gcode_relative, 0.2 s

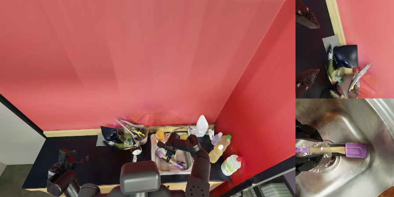R 396 -226 -69, -8 -1 -100, 82 -57 -6, 34. L 364 455 245, 75 -27 -60, -34 -94 -1, 103. Camera -65 -53 1286, 68 0 -73, -3 -100 -3

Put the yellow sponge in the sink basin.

T1 G91 G1 X-2.2 Y-5.1 Z54.6 A-0.1 B-1.6 C3.3 S38.2
